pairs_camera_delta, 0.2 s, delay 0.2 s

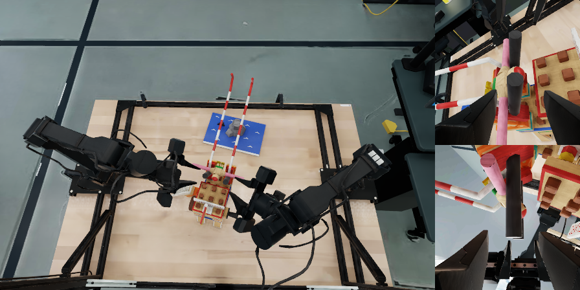R 52 123 752, -67 -34 66, -39 92 8, 40. L -69 89 766, 86 18 48, -24 97 6, 39. Camera 1034, 0 -42 -91

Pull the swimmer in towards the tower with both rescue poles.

R: position x=+5 y=+3 z=-6 rotation rx=-0.1 ry=+0.0 rz=+0.0 grip=+1 | L: position x=-7 y=-2 z=-5 rotation rx=-0.2 ry=-0.1 rz=-0.5 grip=+1
